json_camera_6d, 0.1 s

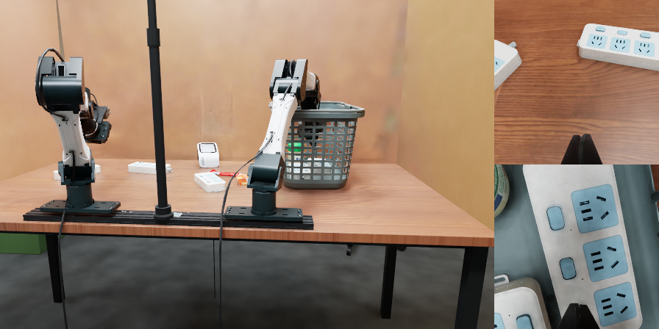R 252 -63 1449, 21 87 46, 96 -9 -27, 0. L -490 -83 1314, 3 30 95, 100 5 -5, 0. Camera 381, 0 -97 -22
{"right": {"position": [0.252, -0.063, 1.449], "rotation": [0.198, -0.493, 0.847, 0.958, -0.086, -0.274], "gripper": 0.000}, "left": {"position": [-0.490, -0.083, 1.314], "rotation": [0.059, -0.952, 0.301, 0.998, 0.047, -0.046], "gripper": 0.000}}

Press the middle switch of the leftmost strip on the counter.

{"right": {"position": [0.246, -0.123, 1.442], "rotation": [0.168, -0.583, 0.795, 0.958, -0.095, -0.272], "gripper": 0.000}, "left": {"position": [-0.502, -0.093, 1.326], "rotation": [0.107, -0.938, 0.330, 0.993, 0.088, -0.072], "gripper": 0.000}}
